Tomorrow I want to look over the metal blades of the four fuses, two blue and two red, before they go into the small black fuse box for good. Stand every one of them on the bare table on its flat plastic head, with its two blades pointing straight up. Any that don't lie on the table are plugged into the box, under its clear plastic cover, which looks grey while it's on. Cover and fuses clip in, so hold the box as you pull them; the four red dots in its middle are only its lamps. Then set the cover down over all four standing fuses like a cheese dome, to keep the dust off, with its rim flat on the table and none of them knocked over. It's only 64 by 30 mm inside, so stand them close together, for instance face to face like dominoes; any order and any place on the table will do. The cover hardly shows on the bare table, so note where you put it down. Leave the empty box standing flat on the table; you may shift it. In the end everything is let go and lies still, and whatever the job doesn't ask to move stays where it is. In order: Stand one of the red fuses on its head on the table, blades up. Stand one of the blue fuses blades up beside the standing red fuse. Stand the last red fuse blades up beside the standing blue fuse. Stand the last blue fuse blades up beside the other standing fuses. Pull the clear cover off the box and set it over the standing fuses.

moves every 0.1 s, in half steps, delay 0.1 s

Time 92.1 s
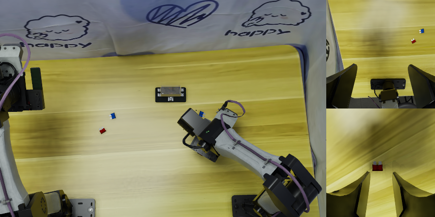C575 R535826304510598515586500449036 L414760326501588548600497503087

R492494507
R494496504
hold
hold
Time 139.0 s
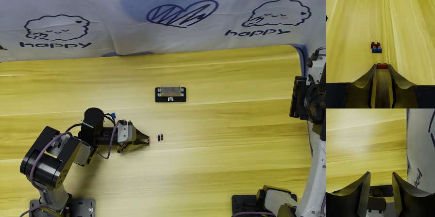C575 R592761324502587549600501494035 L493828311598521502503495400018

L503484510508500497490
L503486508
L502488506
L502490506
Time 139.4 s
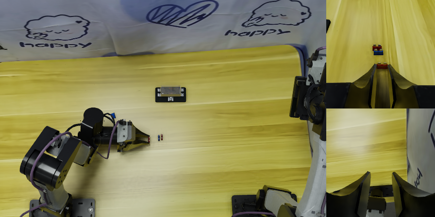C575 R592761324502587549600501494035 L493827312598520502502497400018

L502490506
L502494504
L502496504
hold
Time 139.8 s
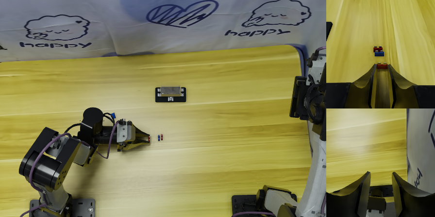C575 R592761324502587549600501494035 L493826312598519502502498400018

hold
hold
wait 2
L510504503498500496490
L518506505
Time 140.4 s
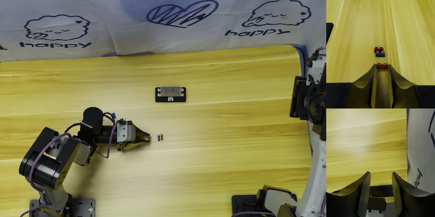C575 R592761324502587549600501494035 L493826313598519502502500400018

L520510507498500494490
L520518503494500496490
L518522499494500496490
L520520499494500496490
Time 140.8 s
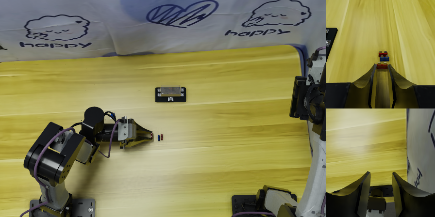C575 R592761324502587549600501494035 L495826315599515502502501400018

L516518499494498498490
L510520499494498498490
L506524498494496500490
L504526498492496501490
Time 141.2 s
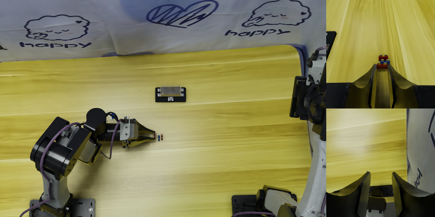C575 R592761324502587549600501494035 L497827315599513502501502400018

L502520496494496502490
L502516498494496502490
L502520496492498503490
L502522494492498503490
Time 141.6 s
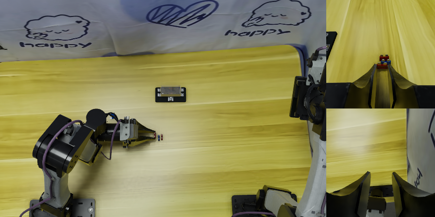C575 R592761324502587549600501494035 L497827315599512502502503400018

L502522494490498503490
L500520494492496503490
L500512498494496504490
L500506500
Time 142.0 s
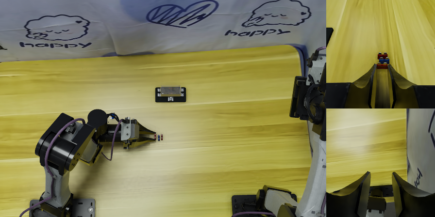C575 R592761324502587549600501494035 L498829315599513502502500400018

L498504498
L498504498
L498502496
L498502496
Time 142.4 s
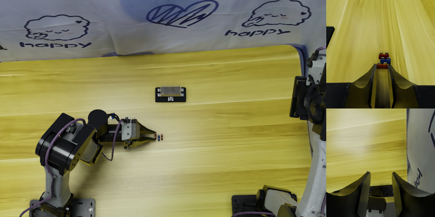C575 R592761324502587549600501494035 L498829315599514503503499400018

L498502496
L498502496
L498502496
L498502496
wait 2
L498500494
L499500492
L501500492
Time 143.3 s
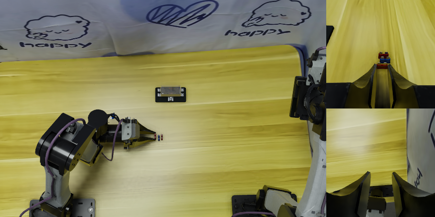C575 R592761324502587549600501494035 L497830315599514503503499400018

L500500494
hold
hold
hold
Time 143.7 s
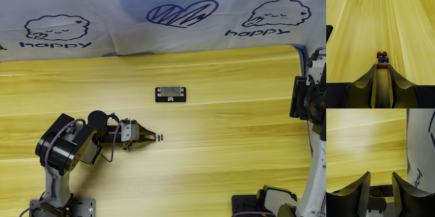C575 R592761324502587549600501494035 L497830314599514503503499400018

hold
L500500498500502500519
L500500498500502500519
L500500500500500500516
hold
L500500504
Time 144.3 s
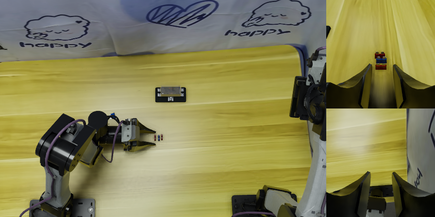C575 R592761324502587549600501494035 L498830313599514502502499400035

L500500504
hold
L488474503
L478450503
L470428502501500510500
L466420504503502520500
L458442501498502528500
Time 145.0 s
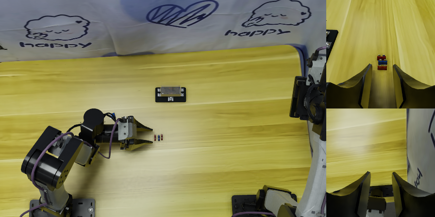C575 R592761324502587549600501494035 L494818314598517505505501400035

L450470505492498532500
L431518514484492527500
L421542521485488517500
L420542529492486507500
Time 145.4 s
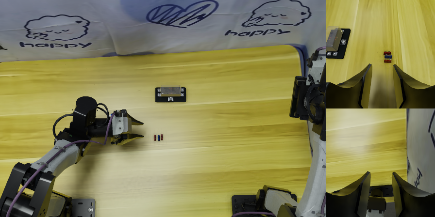C575 R592761324502587549600501494035 L485815318595529510511498401035

L428534533500488500500
L436530534504492494500
L442526530506494492500
L461516522507500490500
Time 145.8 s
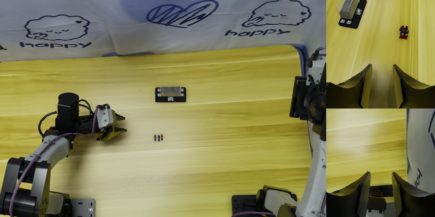C575 R592761324502587549600501494035 L472822324592532521524496403035

L469504518509502491500
L475496516509502491500
L475492520509500491500
L479490521509502491500
